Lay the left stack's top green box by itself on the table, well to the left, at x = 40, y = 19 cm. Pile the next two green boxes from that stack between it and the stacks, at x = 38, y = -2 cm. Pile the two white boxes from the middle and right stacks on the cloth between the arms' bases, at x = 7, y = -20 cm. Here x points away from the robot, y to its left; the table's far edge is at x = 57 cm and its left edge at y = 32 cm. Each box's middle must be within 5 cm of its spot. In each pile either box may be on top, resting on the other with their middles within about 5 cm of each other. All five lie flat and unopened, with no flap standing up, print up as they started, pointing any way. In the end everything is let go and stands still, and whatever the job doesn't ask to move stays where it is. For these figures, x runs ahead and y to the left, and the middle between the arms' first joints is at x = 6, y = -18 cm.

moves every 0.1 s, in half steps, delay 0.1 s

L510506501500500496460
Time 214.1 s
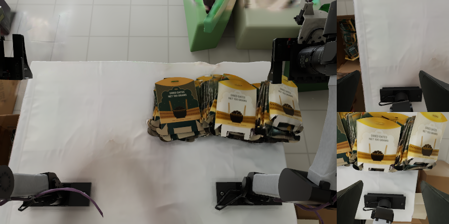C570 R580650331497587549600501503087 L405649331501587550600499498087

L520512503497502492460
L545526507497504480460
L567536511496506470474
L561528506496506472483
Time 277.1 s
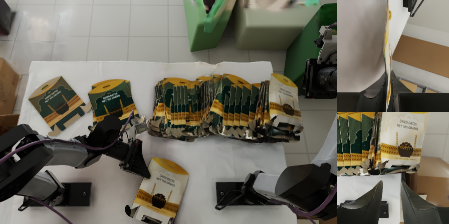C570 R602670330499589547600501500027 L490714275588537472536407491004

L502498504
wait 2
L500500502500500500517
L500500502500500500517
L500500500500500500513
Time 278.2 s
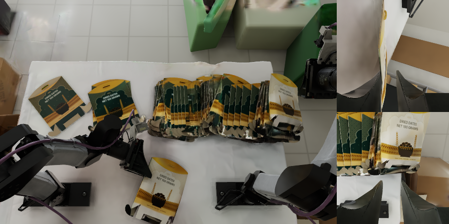C570 R602670330500589546600500500027 L491713275589537472535407490020

R489512511492506478500 L484544501
R481516513490510471500 L472554498494500504500
R479518515487514461500 L454536501494500504500
R485516513487520455500 L440522500494502504500
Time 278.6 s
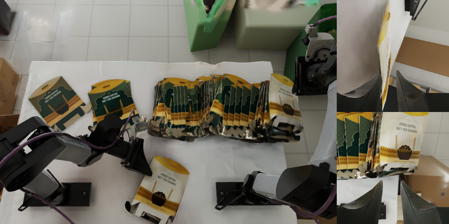C570 R598673333507590543600491502027 L490717277589536473534407489020

R489516513486522449500 L442490500
R493518513486526447500 L452460501504506494500
R495522514484526445500 L462434507509504491500
R497520516486526445500 L471422516511500489500
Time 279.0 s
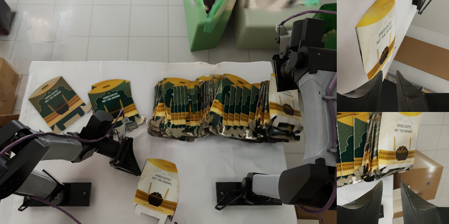C570 R592676337529589536595468501027 L481716277587540471541409497020

R507510510493522458500 L487440519515500489500
R509502509495522460500 L478454532514492493500
R503498512497520460500 L461464541504482500500
R495500516497516462500 L459466545506480500500
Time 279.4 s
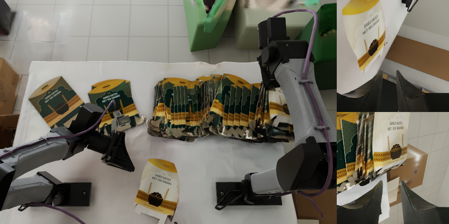C570 R590682338551583523585447499027 L475706281589540477541409498020

R494494523501514462500 L458468553512478499500
R494488526503514460500 L450472558510476501500
R492486529503514462500 L452476555510476501500
R492494529503514462500 L450476560514476501500
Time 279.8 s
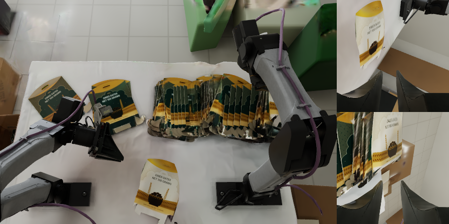C570 R587685341566574516575434501027 L467701289590543491543410505020

R494496530505512462500 L446476560512474503500
R494496530507510463500 L448478558510476505500
R504506530508508467500 L446480558511474507500
R512516529510508471500 L442482558511474509500
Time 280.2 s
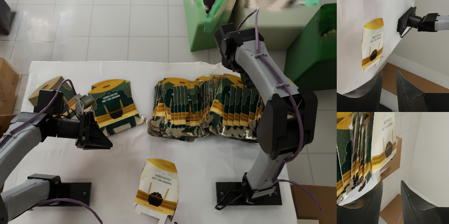C570 R586687343576564510564424501027 L459697297590544504544410509020

R518518527508506475500 L444484556507474510500
R517514521509504479500 L451486550507478510500
R519510517509502485500 L459492541505480508500
R519508511507500487500 L464496533500482506500
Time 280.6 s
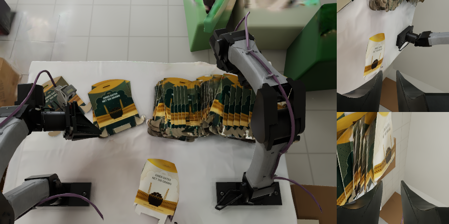C570 R587692346582557509557418498027 L450692306586547520546412512020

R518508503501500490500 L470498526498486506500
R520504501499500490500 L476498524498488504500
R520502501497500492500 L479500519498490504500
R518498501497500492500 L481502517496490502500
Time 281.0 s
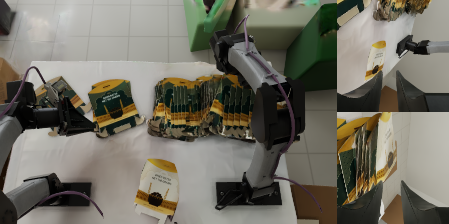C570 R588694347582556510556418497027 L447691309583549527546413514020

R514496501497500492500 L481500517494492502500
R512496501497500492500 L481500517494490502500
R512496501497500492500 L481502517496490502500
R512496501497500492500 L485504513494492502500
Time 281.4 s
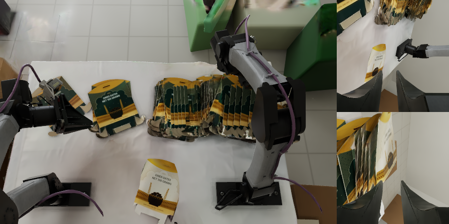C570 R588694347582556510556418497027 L445690311582549530547413516020

R512496501497500492500 L491504509494494502500
R510496501497500492500 L493504509494496500500
R506496502 L494506504494496500500
R502496502 L494506504494496500500
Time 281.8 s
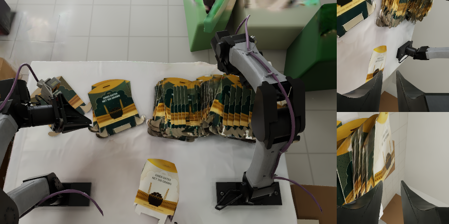C570 R589694347584553509554416497027 L444690312581550530547413516020

L494506504494496500500
L494504504494496498500
L496504504
hold
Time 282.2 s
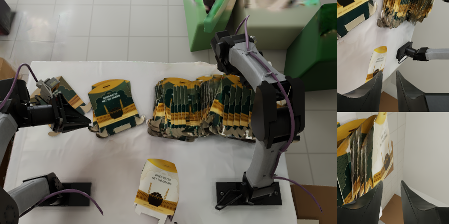C570 R590694347584553510553415497027 L443691312581550531547414518020

hold
hold
hold
R498512502504500494500
R498524502503500488500
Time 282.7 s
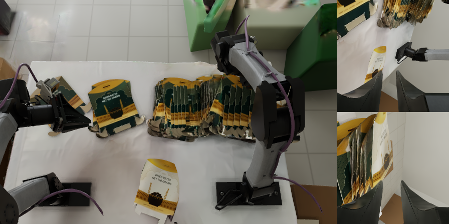C570 R590694347585552509553415498027 L443691312581550531547414519020

R498534502505502482500
R500538498505504482500
R498536496507502481500
R494524496507500487500
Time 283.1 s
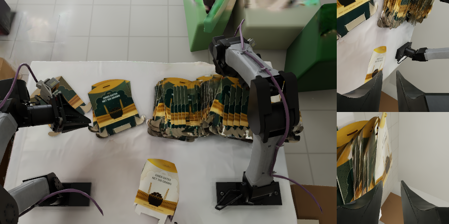C570 R591699347589545507545411498027 L443691312581550531547414519020

R496520496507500491500
R498518496506500494500
R502522496504500494500
R504526494
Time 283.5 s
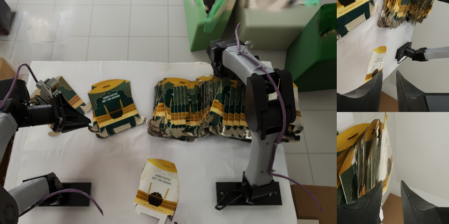C570 R591701348591541508542409496027 L443691312581550531547414519020

R504524494
R501516492
R499512492
R499510492
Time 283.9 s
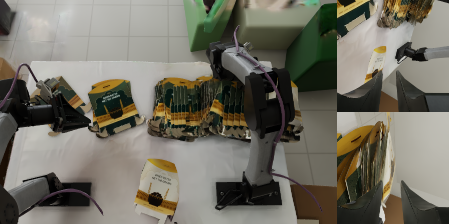C570 R591702348591541509541409495027 L443691312581550530547414519020

R499510492
R497510492
R498506494
R500504498
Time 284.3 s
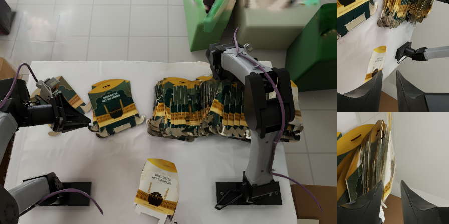C570 R592703347591540508541409496027 L443691312581550530547414519020

hold
hold
R504502500
R510504501
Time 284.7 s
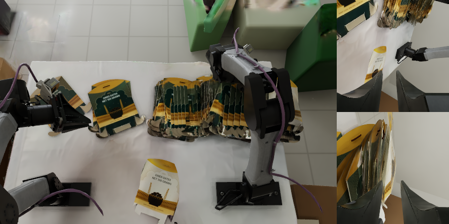C570 R592704347591540509540409495027 L443691312581550530547414519020

R512504501
R514502499
R520498499
R520496499
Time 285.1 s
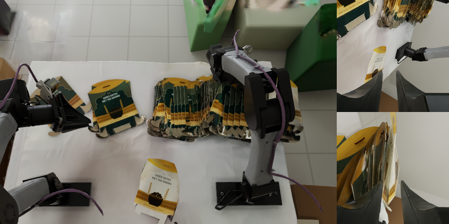C570 R592706348591540510541409493027 L443691312581550530547414519020

R520494501
R520492501
R518490501
R520488501
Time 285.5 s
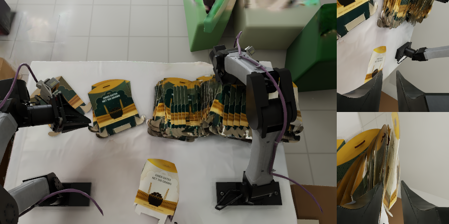C570 R595708348591540509541409494027 L443691312581550530547414519020

R520486501
R520484501
R500500500500500500500
R500500500
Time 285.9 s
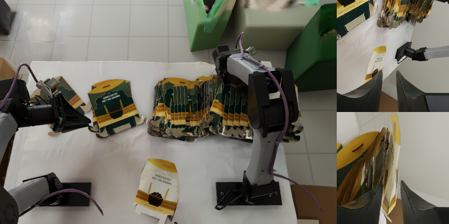C570 R597708348592539509539408495026 L443691312581550530547414519020

hold
hold
R500498500500500500474
R500498500500500500474
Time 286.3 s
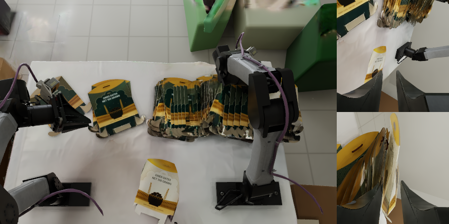C570 R597708348592539509539408495011 L443691312581550530547414519020

R500500500500500500489
R496504500
R496504500
R498504500
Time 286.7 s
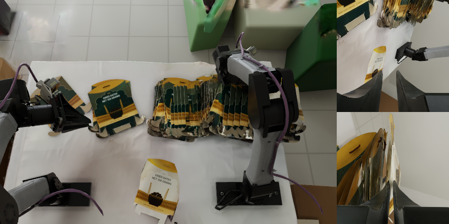C570 R597708348592537509538408495004 L443691312581550530547414519020

R498504500
R498504500
R498504500
R498504500
R498504500
R498504500
hold
R496480500496498500497
R494456500494498498497
R490426503494496496497
R489400509498494494497
R475384514503488490497
